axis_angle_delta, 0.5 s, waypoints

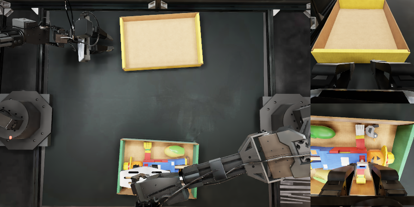R -161 32 59, 1 1 -100, 0 100 1, 24. L 273 166 46, 6 -86 -51, -100 -7 1, 24. Camera 1 3 847, 7 0 -100, 1 -100 0

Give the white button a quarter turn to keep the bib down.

right position: -0.1 0.0 0.2; rotation: 0.98 0.11 0.15 0.2; gripper: 3.7
left position: 0.0 0.0 0.0; rotation: 0.20 0.98 0.00 0.1; gripper: 2.3
